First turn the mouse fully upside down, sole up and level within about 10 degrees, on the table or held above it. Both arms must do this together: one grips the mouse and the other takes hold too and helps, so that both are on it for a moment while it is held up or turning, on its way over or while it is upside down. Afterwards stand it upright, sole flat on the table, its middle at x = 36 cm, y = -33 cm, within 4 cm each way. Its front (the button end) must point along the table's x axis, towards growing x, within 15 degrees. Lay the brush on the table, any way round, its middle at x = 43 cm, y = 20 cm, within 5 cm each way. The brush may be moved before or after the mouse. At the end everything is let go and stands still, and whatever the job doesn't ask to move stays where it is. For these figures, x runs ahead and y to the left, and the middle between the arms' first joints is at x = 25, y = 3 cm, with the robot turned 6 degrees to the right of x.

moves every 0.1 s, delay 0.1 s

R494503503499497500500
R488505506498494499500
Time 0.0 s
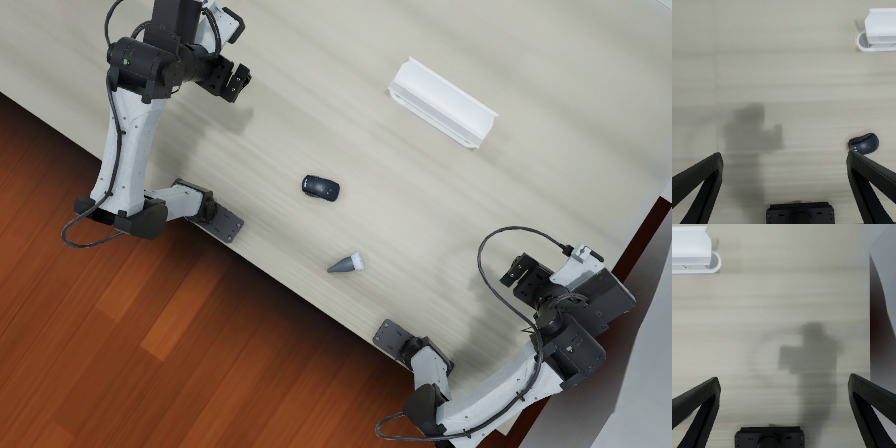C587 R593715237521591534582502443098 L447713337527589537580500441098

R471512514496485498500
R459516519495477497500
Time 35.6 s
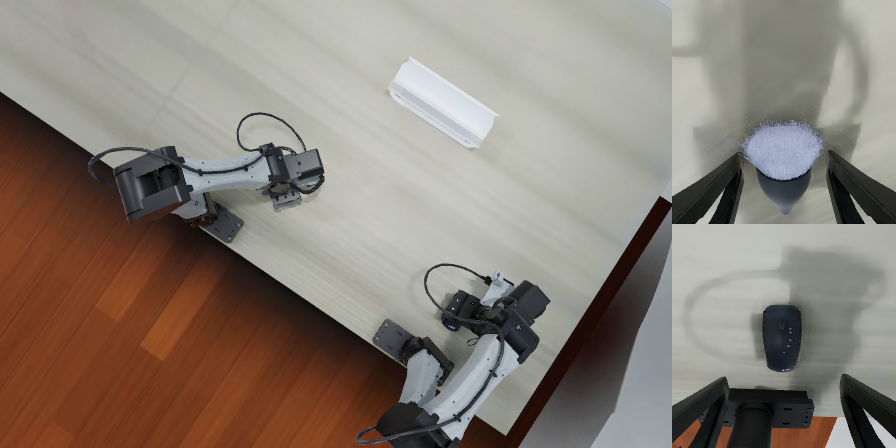C587 R574764211498600498586501449086 L466789288498600499528499404066

L501498501
L501492501
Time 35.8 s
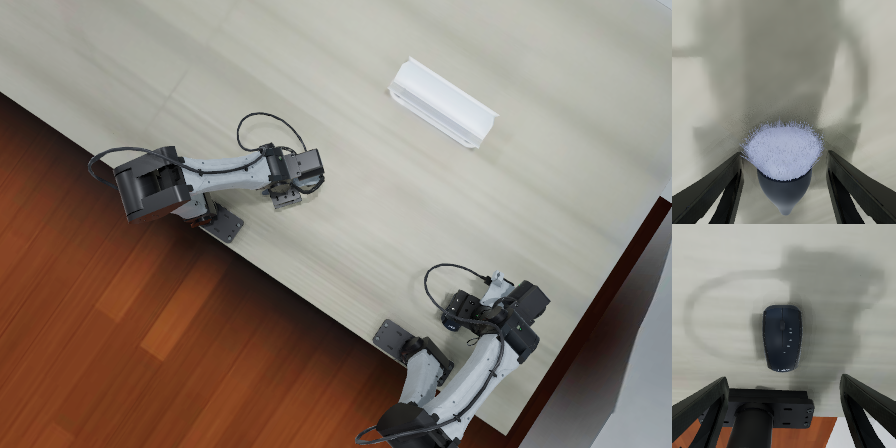C587 R574764211498600498586501449086 L466789288498600499528500404066

L501485501
L501468501
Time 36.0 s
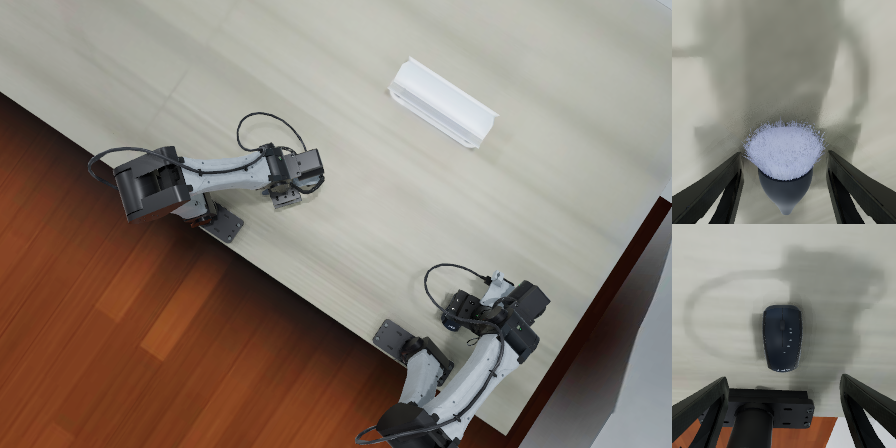C587 R574764211498600498586501449086 L466789289498600499528500404066

L502453501
L501444500
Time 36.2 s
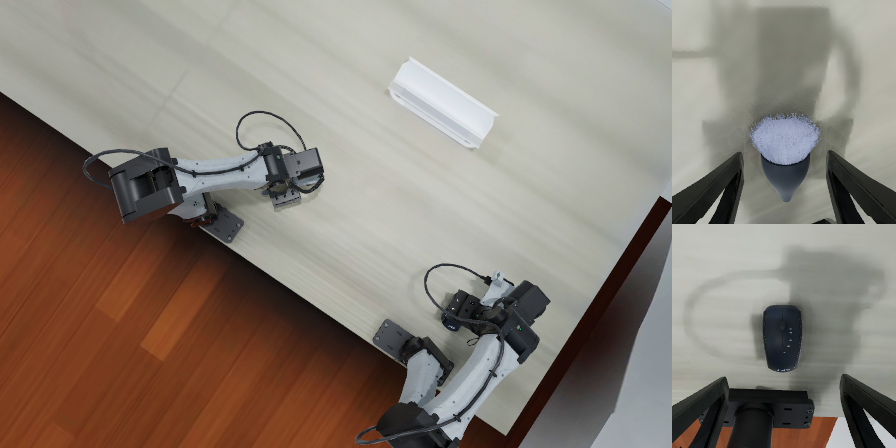C587 R574764211498600498586501449086 L467784289500600500528500404066

L495444498
L489457497498500504500
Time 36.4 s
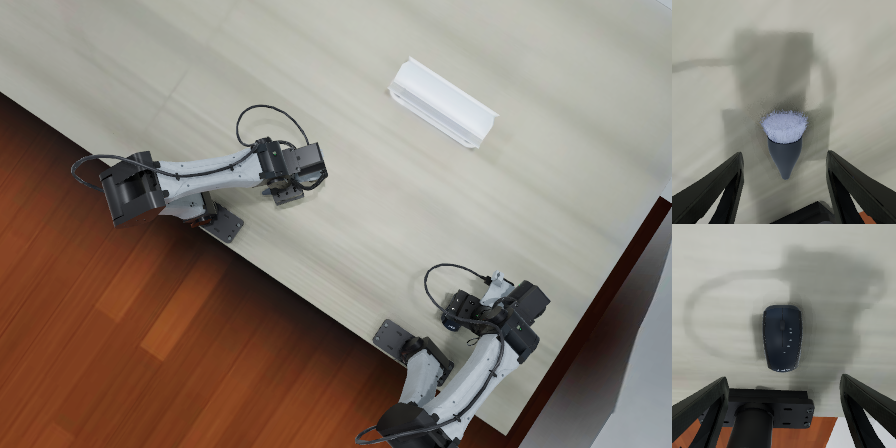C587 R574764211498600498586501449086 L469777290503600501528500404066

L487469496498500505500
L488483496498500505500
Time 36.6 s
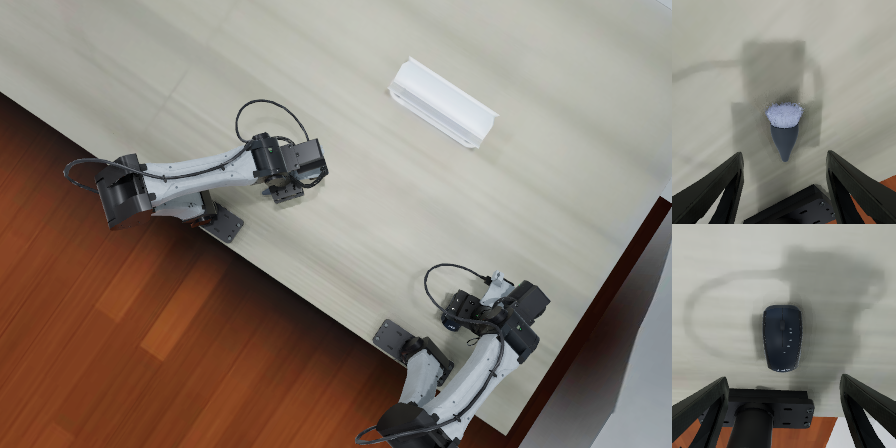C587 R574764211498600498586501449086 L469768290503600501528500404066

L491490496498500504500
L495493498
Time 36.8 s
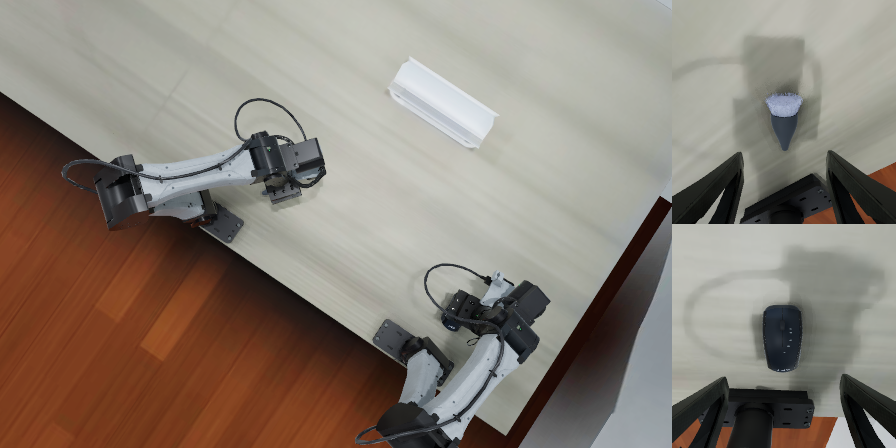C587 R574764211498600498586501449086 L468766289500600500528500404066

L498494498
L500494499
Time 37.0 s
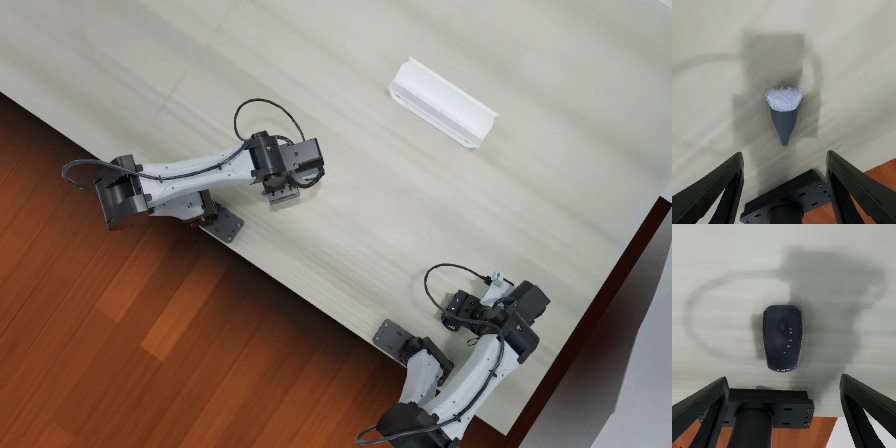C587 R574764211498600498586501449086 L467766289499600500528500404066

L501494500
L501495500
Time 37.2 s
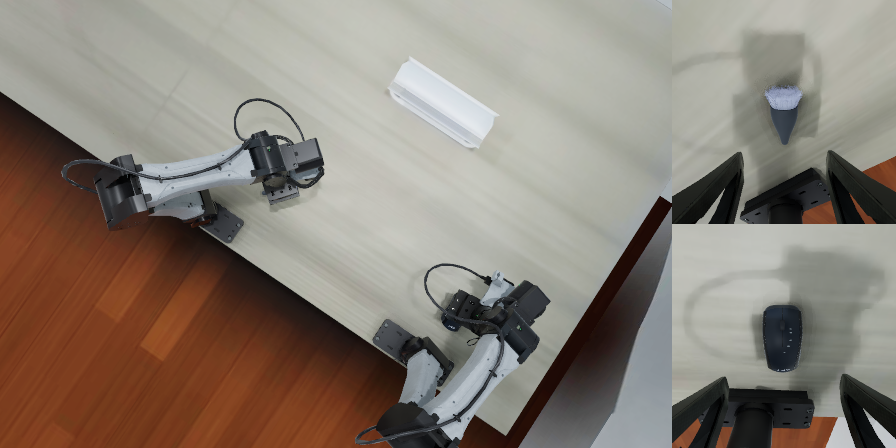C587 R574764211498600498586501449086 L466766289498600500528500404066

L501497500
hold
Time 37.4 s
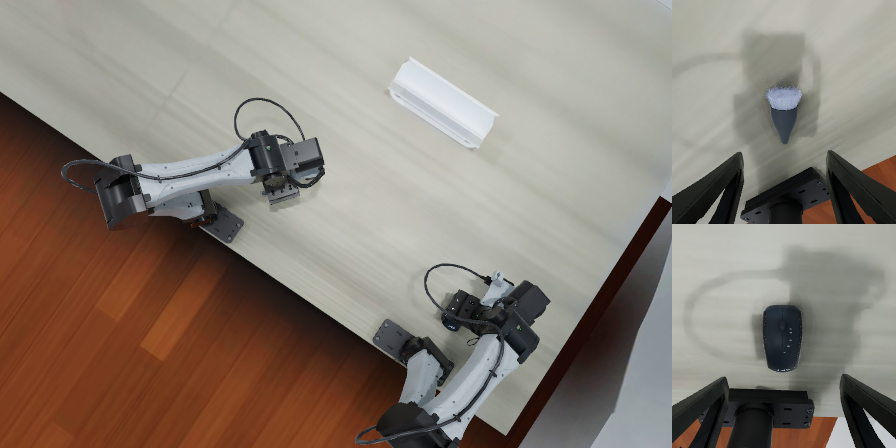C587 R574764211498600498586501449086 L467765289499600500528500404066

hold
hold
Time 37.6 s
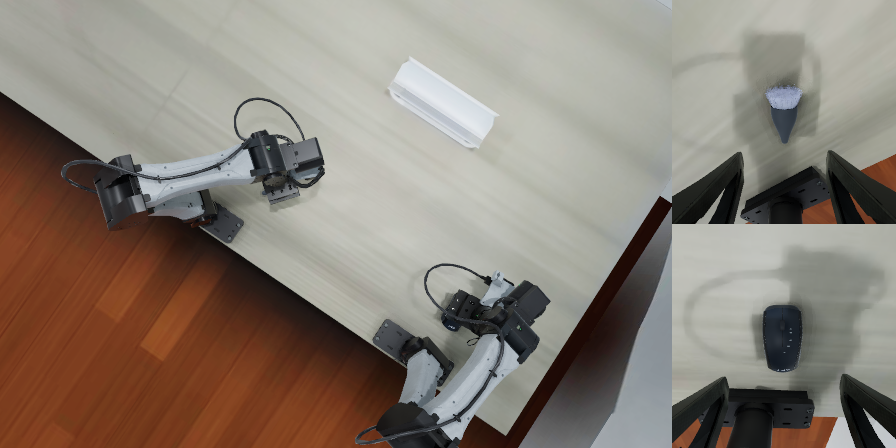C587 R574764211498600498586501449086 L467765289499600500528500404066

hold
hold
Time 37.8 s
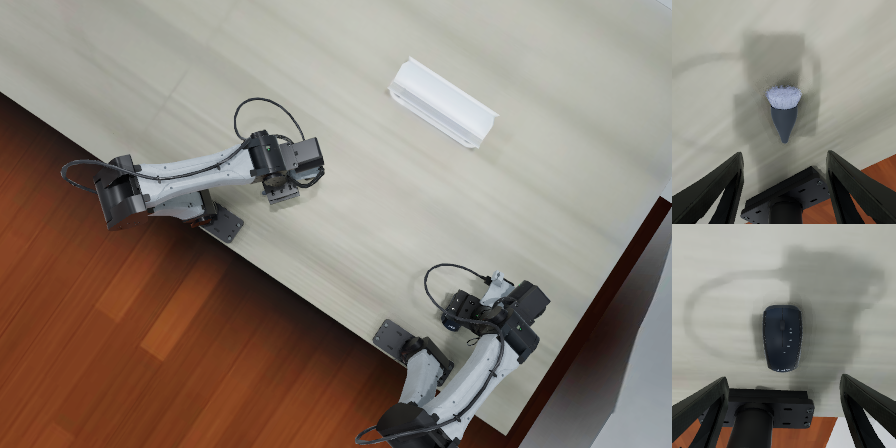C587 R574764211498600498586501449086 L467765289499600500528500404066

hold
hold
